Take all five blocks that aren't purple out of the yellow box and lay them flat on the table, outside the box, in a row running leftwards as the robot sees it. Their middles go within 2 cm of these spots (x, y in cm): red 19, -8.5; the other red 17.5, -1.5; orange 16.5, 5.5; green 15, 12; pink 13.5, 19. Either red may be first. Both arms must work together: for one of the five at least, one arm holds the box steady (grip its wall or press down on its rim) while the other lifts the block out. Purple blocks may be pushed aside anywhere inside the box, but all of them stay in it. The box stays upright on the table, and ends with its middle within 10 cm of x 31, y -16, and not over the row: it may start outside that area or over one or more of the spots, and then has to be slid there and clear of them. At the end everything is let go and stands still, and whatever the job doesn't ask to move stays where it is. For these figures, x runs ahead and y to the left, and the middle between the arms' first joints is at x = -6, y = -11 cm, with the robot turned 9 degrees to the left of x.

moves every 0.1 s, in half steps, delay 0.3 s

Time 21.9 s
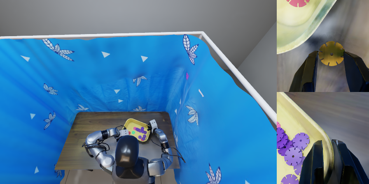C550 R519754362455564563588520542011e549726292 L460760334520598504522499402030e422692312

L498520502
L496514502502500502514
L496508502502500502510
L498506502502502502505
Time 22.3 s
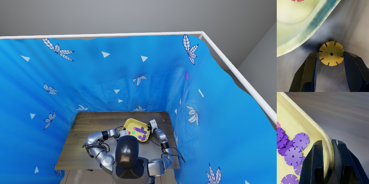C550 R519754362455564563588520542011e549726292 L460764334521598504525499403030e422694312

L498504500
L496504500
L496504502
L496492502
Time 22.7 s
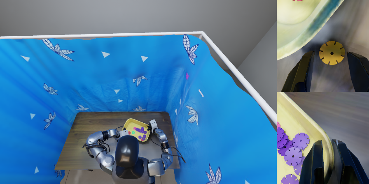C550 R519754362455564563588520542011e549726292 L460765335521598505525499403039e422695312

L496480502500500502500
L496472500
L500470496498498502500e494494496
L500470496e494496496
L500474498
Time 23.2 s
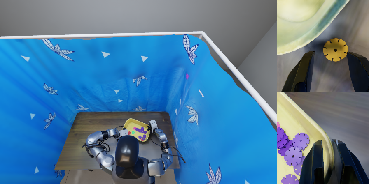C550 R519755362455564563588520542011e549726292 L459763336519598506526501403039e422694312

L498474498
L500472500500498502500
L500470498
L500468498
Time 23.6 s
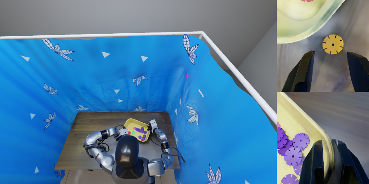C550 R519755362455564563588520542011e549726292 L459757335519598505527500404039e421692311

L500468496498498502500
L500476498
L504480498498498502500
L510478503500498502500
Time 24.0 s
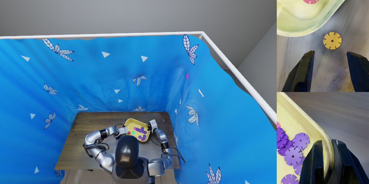C550 R519755362455564563588520542011e549726292 L459752336518598506528501404039e421689311

L515474507500498504500
L511480507
L513490511500496502500
L519498514500496502500
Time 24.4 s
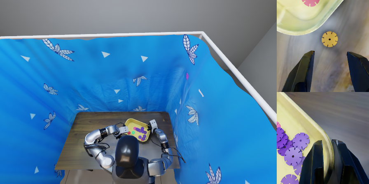C550 R519755362456564563588520542011e549726292 L460747335517598505528500404039e422687312

L527498518500496502500
L524498520502494502500
L522498520502494502500
L524498520
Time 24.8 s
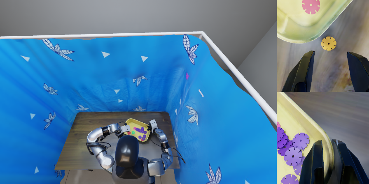C550 R519755362456564563588520542011e549726292 L464745337516599504529499404039e426686315

L526498520502496504500
L526500522502494504500e535488517
L526500520500494502500e535484515
L524502520500494502500
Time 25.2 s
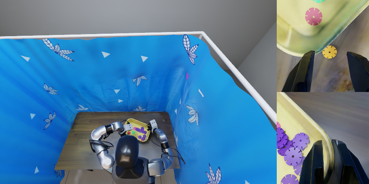C550 R519755362456564563588520542011e549726292 L469745339514599504531499405039e431686318

L523506518
L521502518502496502500
L517500517
L517500517502496504500
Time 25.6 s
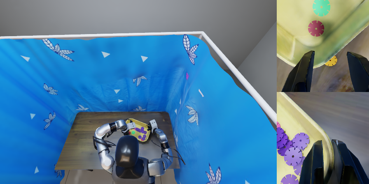C550 R519755362456564563588520542011e549726292 L474745342513599504532499405039e437685321

L517500517
L513500517
L509500515e522488502
L509500517504496502500e522486502
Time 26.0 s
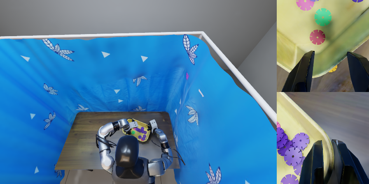C550 R519755362456564563588520542011e549726292 L479745344512599504534499406039e442685323

L511502513
L509504509
L507502511
L507500511502498502500
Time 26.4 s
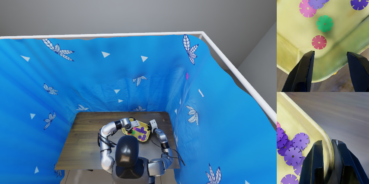C550 R519755362456564563588520542011e549726292 L481745346511599504535500406039e446683323

L507500513
L507498513
L505500512
L505500514502498502500
